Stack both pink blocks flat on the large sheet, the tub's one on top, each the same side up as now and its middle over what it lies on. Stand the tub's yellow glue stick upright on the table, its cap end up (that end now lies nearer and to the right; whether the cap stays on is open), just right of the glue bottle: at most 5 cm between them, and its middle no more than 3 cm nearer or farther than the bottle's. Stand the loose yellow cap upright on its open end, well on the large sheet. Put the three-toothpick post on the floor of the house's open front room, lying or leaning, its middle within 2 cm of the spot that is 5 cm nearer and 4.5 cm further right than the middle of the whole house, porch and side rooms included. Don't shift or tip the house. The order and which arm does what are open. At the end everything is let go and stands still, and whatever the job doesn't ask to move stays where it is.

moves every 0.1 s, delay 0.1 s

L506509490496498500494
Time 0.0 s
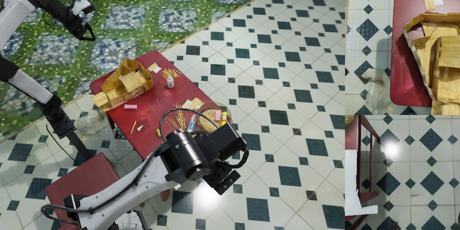C558 R528654305536588529563500423098 L414653443537587532565500424098

L513519480492496499494
L523534462485492499486
L528541452482488499489
L531543446481484500483
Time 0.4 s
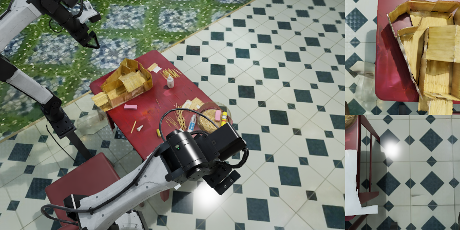C558 R528654305536588529563500423098 L423666430534592518566490425080

L532544447481480501488
L532544449483477503482
L533546451484476505488
L535549452486475508483
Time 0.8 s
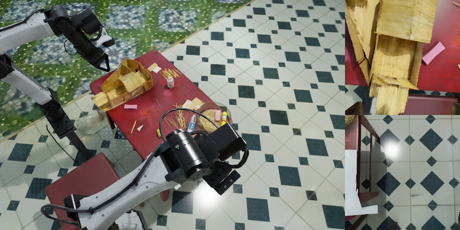C558 R528654305536588529563500423098 L433681410527596504575482437058

L535550452487474510489
L535550451490474510483
L534549451493474511488
L533550450496474512483
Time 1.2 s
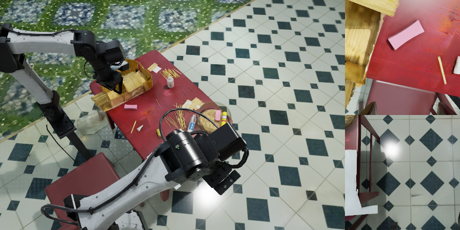C558 R528654305536588529563500423098 L445698392514599497587486452037

L533550450498474512489
L530539459500477510488
L529528468502479506493
L521515481503483504494
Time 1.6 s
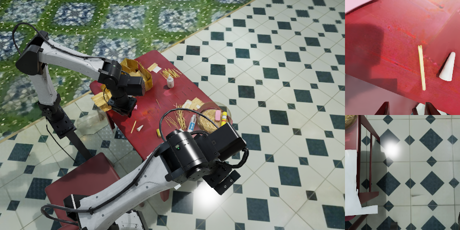C558 R528654305536588529563500423098 L454713377503600497594496467023

L513509489503487503500
L504504497503491503500
L499500501503494503500
L497499502502496503500
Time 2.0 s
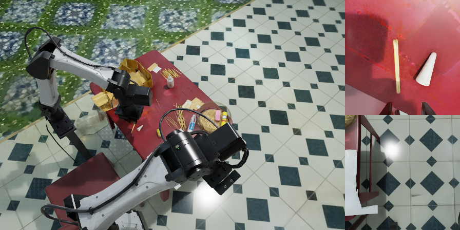C558 R528654305536588529563500423098 L457715375503600497597496474021

L497499502502498503500
L497499502502498503500
L497499502502499503500
L496500502502499503500
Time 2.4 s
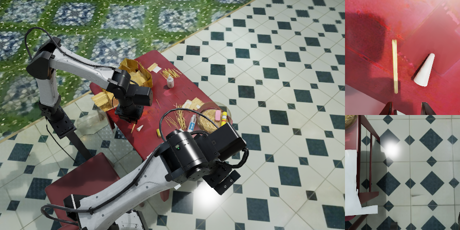C558 R528654305536588529563500423098 L458715375504600498597496476021

L494500502502499503500
L494501501501500503500
L496500501
hold
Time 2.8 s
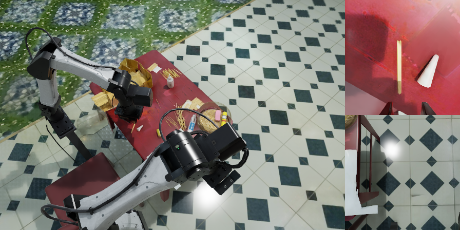C558 R528654305536588529563500423098 L456715375501600499597499476021

hold
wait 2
L500509502
L499519503500502499500
L498531504
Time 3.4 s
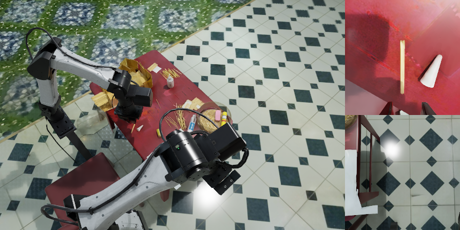C558 R528654305536588529563500423098 L456715375501600499597499476021

L496541505500504500500
L499537504500503499500
L503529503500502498500
L505519503500501497500
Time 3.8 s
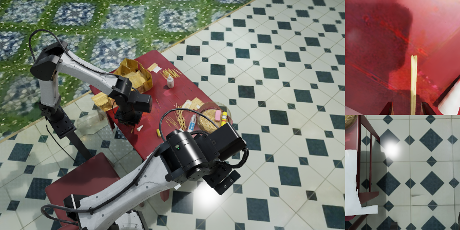C558 R528654305536588529563500423098 L454726376499600500597501474021

L505515503500501497500
L502512503
L499510503
L498509503500500500488
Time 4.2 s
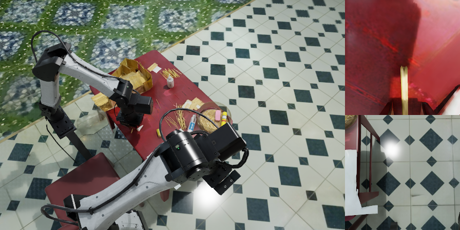C558 R528654305536588529563500423098 L456728375501600500596499474021

L498509503500500500488
L499509503500501499494
L499509503
L499508503
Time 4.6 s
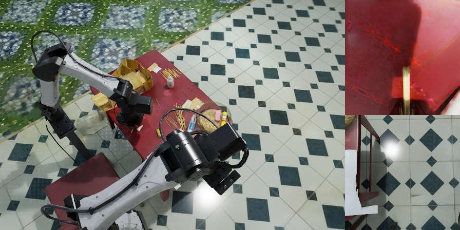C558 R528654305536588529563500423098 L455728376500600500596500473009

L498509503
L498509503500500500491
L498509503500500500491
L498507503
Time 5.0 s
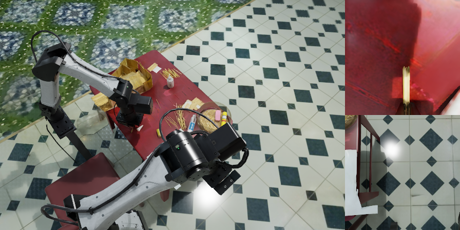C558 R528654305536588529563500423098 L456728376501600500596499473002

L498507503
L498507503
L498507503
L498507503
L498507503
L498507503
L497507503
L498507503
L498507503
L497507503
L497492503
L497477503
L492460510500513500498
L489444516500525500498
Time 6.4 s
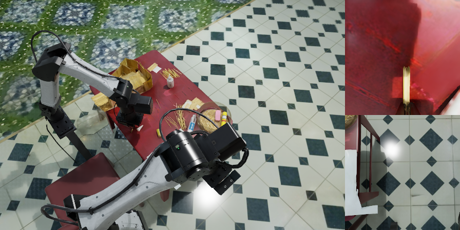C558 R528654305536588529563500423098 L455726376499600500596501471003

L486444523500537499498
L482453525500545499498
L477467525500550501498
L476474525500553503498
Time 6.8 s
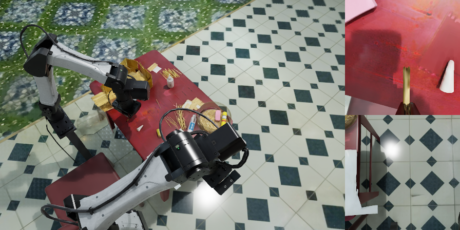C558 R528654305536588529563500423098 L453712384501600500579499439003

L476476524500554502498
L476475524499555502498
L476474523499555500498
L476474523499555500498
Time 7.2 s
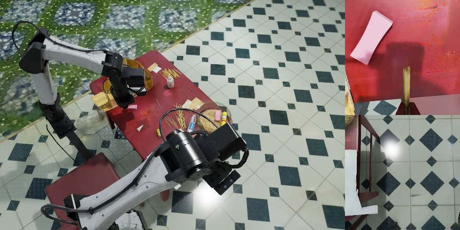C558 R528654305536588529563500423098 L447706393498600500536500407003

L477475522498555500498
L476476522498556501498
L477476522498556501498
L479474522498556499498
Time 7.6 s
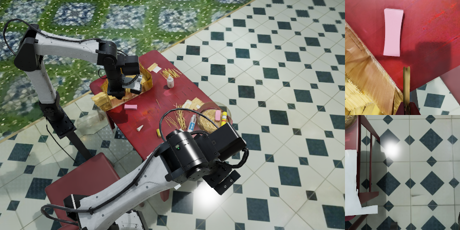C558 R528654305536588529563500423098 L441702400495600499493499400003

L481471521497556498498
L483470521497556497498
L483474521497556497498
L482479520496556497498
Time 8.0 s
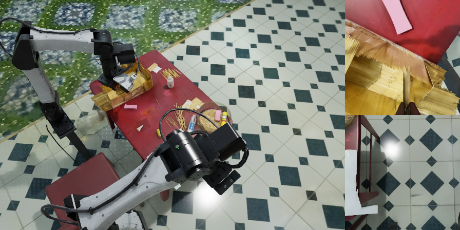C558 R528654305536588529563500423098 L436697408494600500445497416003

L484492516496548497498
L487502512497541497498
L492509504497528497498
L496512499498518497498
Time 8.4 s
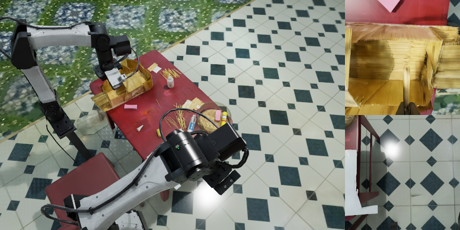C558 R528654305536588529563500423098 L431699414492600499416493446002

L501506498499510495498
L503500499499505495498
L503497498499503495498
L502495498499501496498
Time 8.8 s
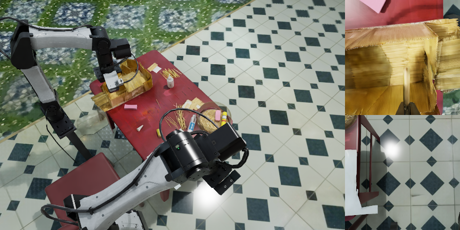C558 R528654305536588529563500423098 L431701414493600499413493451003

L501495498499501496498
L500495497499500496498
L500495497499500496498
L500496497499500497498
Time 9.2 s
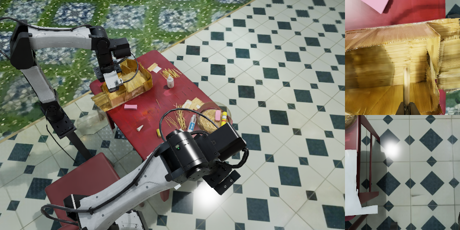C558 R528654305536588529563500423098 L432700414495600500413496451003

L500499497
L500502498
L500502498
hold
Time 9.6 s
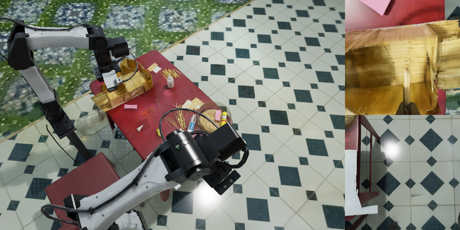C558 R528654305536588529563500423098 L431699413496600499413496451003

hold
hold
hold
L499508502
L498516505
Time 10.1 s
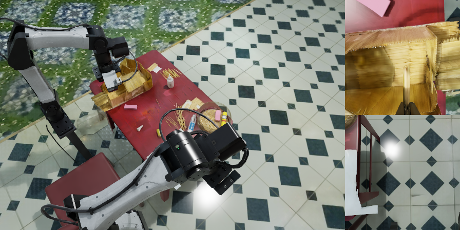C558 R528654305536588529563500423098 L432700413497600499413496451003

L498526506
L500532508
L504535506
L506536505
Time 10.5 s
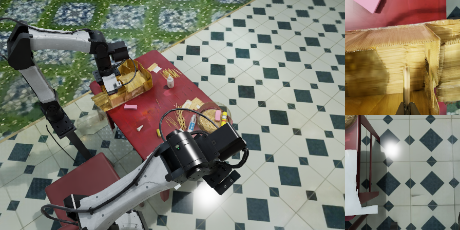C558 R528654305536588529563500423098 L429710414495600498413495451003

L507533504
L507528504
L507522504
L506517504
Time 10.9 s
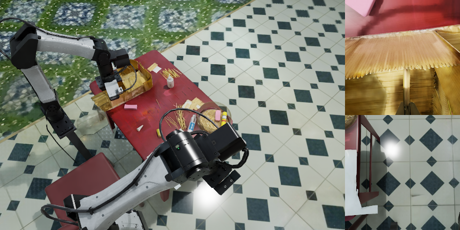C558 R528654305536588529563500423098 L430717414496600498413496451003

L504512503
L502509502
L501507501499500502514
L499506501499500503509
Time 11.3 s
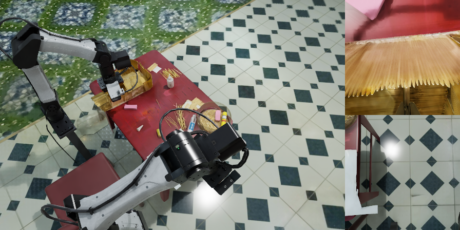C558 R528654305536588529563500423098 L431718415498600499413498451009

L498506500499500503506
L499504501
L499503501
hold
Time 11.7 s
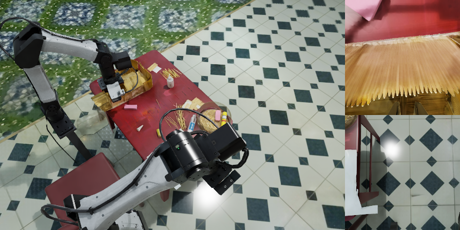C558 R528654305536588529563500423098 L431720415496600498413496451012

hold
hold
hold
hold
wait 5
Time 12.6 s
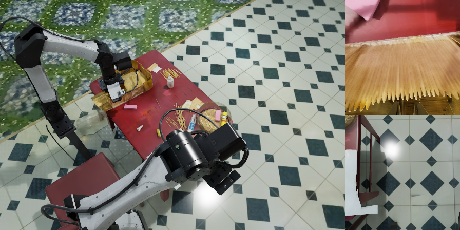C558 R528654305536589529563500423098 L431720415496600498413496451012

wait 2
R492507510500497500500 L499486500
R484513520500495500500 L500473500
R470523536501491499500 L498451502501495498500
R462526546502489498500 L494435503501491497500
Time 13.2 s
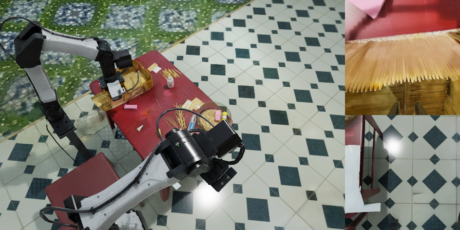C558 R524660311531590530569500427098 L432714416496600498413496451012

R459526551504489496494 L487430508502479494500
R462525553505490496494 L481434511501469492500
R465526555505492495494 L476446512500461492500
R466526556506492495500 L478453511498458491500
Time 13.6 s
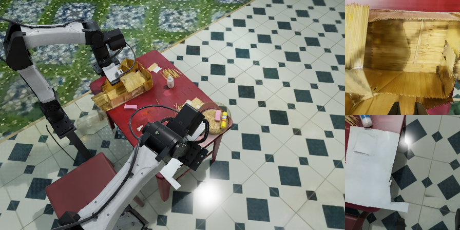C558 R505673329524591535583500445091 L429692423506600503431506428012

R466526558506492496500 L482454511498457489500
R467528559506492497500 L486453512498457486500
R466530561506492497495 L489458510499462487500
R464530562506491497495 L491464507499468488500
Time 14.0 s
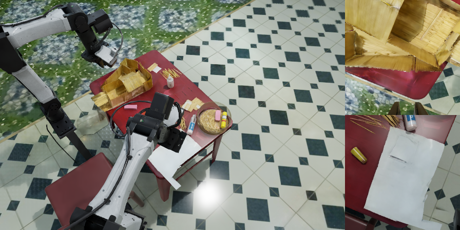C558 R492683344519590539590499456088 L425680428514599507461512409012

R463529563507490498495 L495475503498476491500
R462528564507490498500 L497482502498482492500
R461529563507489498500 L499488500499489494500
R460528563507489499500 L501491498500493495500
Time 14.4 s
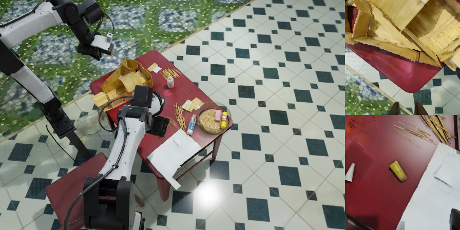C558 R476698364513590541596499473084 L422675430517598508481512403012

R459525565508488499495 L502492498501496495500
R458520569510488500495 L503492498501497495500
R456518571510487500495 L504492499502498495500
R454519570510486500500 L504492499502498495500
